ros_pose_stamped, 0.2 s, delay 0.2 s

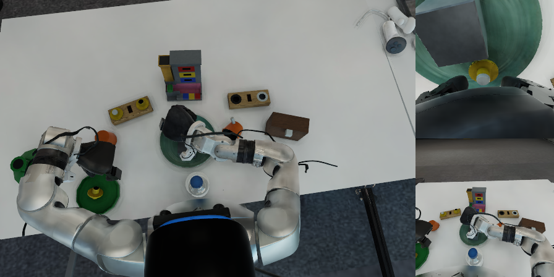R 312 37 53, 33 -10 -94, 30 95 1, 39, tips -24 58 122, -25 112 123, -53 48 55. L 182 283 48, -39 35 -85, -34 -91 -22, 30, tips 25 62 122, 29 108 118, 58 47 55. Camera 61 -17 725, 29 -3 -96, -10 -100 0
right_pose: {position: {x: 0.3122, y: 0.0372, z: 0.0528}, orientation: {x: 0.149, y: 0.973, z: -0.024, w: 0.173}}
right_gripper: {position: 0.0390}
right_thumb: {thumb_x: -0.0245, thumb_y: 0.0582, thumb_z: 0.1224}
right_index: {index_x: -0.0250, index_y: 0.1115, index_z: 0.1232}
right_middle: {middle_x: -0.0535, middle_y: 0.0478, middle_z: 0.0548}
left_pose: {position: {x: 0.1817, y: 0.2826, z: 0.0478}, orientation: {x: -0.952, y: 0.146, z: 0.226, w: 0.148}}
left_gripper: {position: 0.0296}
left_thumb: {thumb_x: 0.0251, thumb_y: 0.0617, thumb_z: 0.1215}
left_index: {index_x: 0.0287, index_y: 0.1076, index_z: 0.1183}
left_middle: {middle_x: 0.0580, middle_y: 0.0469, middle_z: 0.0553}

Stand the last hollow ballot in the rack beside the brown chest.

right_pose: {position: {x: 0.3188, y: 0.0327, z: 0.0353}, orientation: {x: 0.152, y: 0.973, z: -0.028, w: 0.170}}
right_gripper: {position: 0.0359}
right_thumb: {thumb_x: -0.0246, thumb_y: 0.0574, thumb_z: 0.1225}
right_index: {index_x: -0.0252, index_y: 0.1122, index_z: 0.1233}
left_pose: {position: {x: 0.1819, y: 0.2825, z: 0.0479}, orientation: {x: -0.952, y: 0.146, z: 0.226, w: 0.148}}
left_gripper: {position: 0.0359}
left_thumb: {thumb_x: 0.0250, thumb_y: 0.0620, thumb_z: 0.1215}
left_index: {index_x: 0.0286, index_y: 0.1070, index_z: 0.1181}
